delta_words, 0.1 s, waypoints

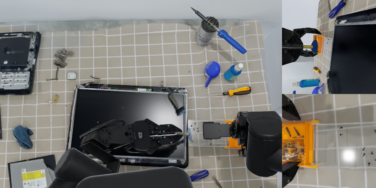R 316 1104 126, 14 99 0, 0 0 100, 87. L 99 972 112, 84 53 11, -15 3 99, 8. Camera 1109, 0 97 23, 100 0 0

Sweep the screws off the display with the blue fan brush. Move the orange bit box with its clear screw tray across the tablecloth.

R right 0 tipaway 0 close 22 L left 40 away 10 tipaway 0 close 8
